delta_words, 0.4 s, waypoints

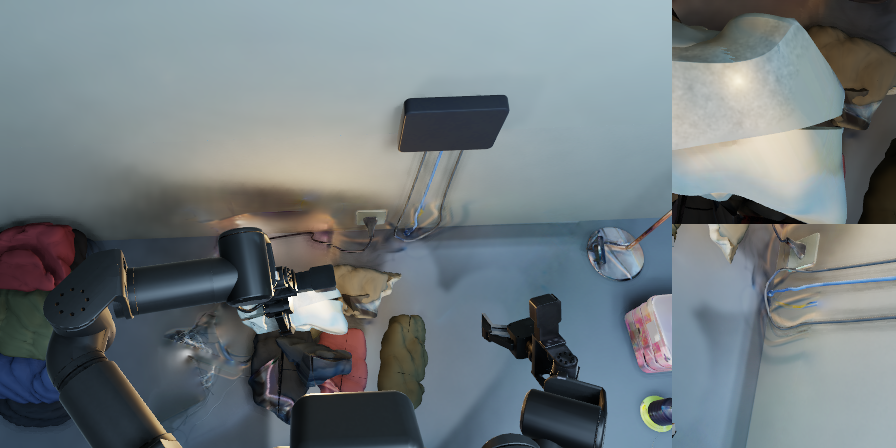R 353 1105 309, -21 60 77, 96 -1 26, 107. L -104 1166 327, 13 99 5, 17 3 -99, 99. Camera 1328, 0 91 41, 100 0 0

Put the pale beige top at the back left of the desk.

L left 138 down 40 away 65 tipaway 1 cw 3 tipright 1 close 38
